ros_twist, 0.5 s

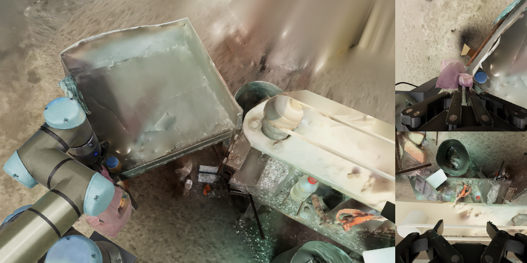R 378 -319 428, 49 1 -87, -2 100 0, 88. L 230 397 137, -3 4 -100, 100 0 -3, 8. Camera 82 -28 991, 42 23 -88, 48 -88 0

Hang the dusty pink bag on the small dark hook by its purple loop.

right_twist: {linear: {x: 0.000, y: 0.000, z: 0.000}, angular: {x: 0.00, y: 0.00, z: 0.00}}
right_gripper: {position: 0.088}
left_twist: {linear: {x: 0.002, y: 0.002, z: -0.020}, angular: {x: 0.00, y: 0.00, z: 0.00}}
left_gripper: {position: 0.000}
